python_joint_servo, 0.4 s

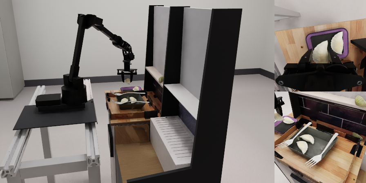R joints 37 17 16 0 56 137, 263 198 70, 0 -1 -100, 98 -17 0, 31. Camera 45 -1062 451, 20 92 -33, 98 -21 0
arm.servo_j([0.645, 0.296, 0.286, -0.007, 0.985, 2.391])
arm.gripper.move(0.031)

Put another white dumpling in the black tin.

arm.servo_j([0.589, 0.250, 0.352, -0.011, 0.961, 2.061])
arm.gripper.move(0.008)
